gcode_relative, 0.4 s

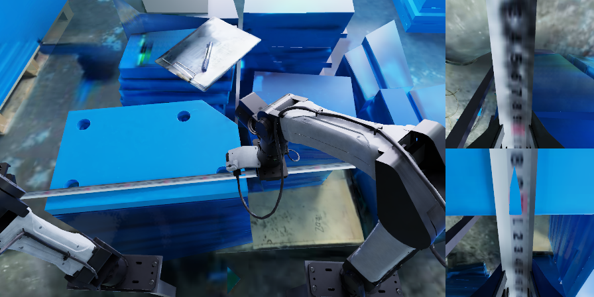R 238 -79 230, -1 1 -100, 99 14 0, 18. L 151 545 234, -1 1 -100, 99 14 -1, 18. Camera -72 8 888, 50 3 -87, 4 -100 -2

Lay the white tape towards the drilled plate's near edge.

T1 G91 G1 X0.0 Y-0.7 Z0.4 A0.0 B0.2 C-0.1 S6.3
T2 G91 G1 X0.3 Y0.1 Z0.4 A-0.1 B-0.1 C0.3 S10.8
